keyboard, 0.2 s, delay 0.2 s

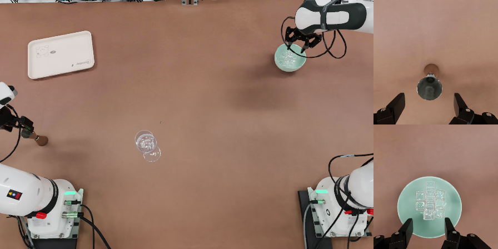R 448 919 698, 0 100 -2, 94 -1 -33, 53. L -617 885 326, 1 100 -2, 100 -1 -6, 76. Camera 1040, -1 93 36, 100 1 0

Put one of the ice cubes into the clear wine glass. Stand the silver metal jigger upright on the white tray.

L> w1
